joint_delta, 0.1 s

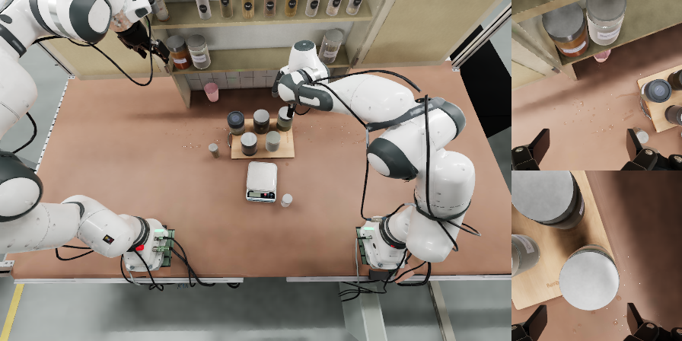R joints 54 33 -25 -93 16 122 -47, 564 -148 162, 0 -1 -100, 95 -31 0, 84. L joints -32 -10 15 -106 2 111 2, 557 375 475, 24 -9 -97, -34 -94 0, 84. Camera -92 24 1048, 36 1 -93, -1 -100 -1

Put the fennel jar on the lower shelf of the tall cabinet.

R496545510506519539494501 L500500500500500500500501
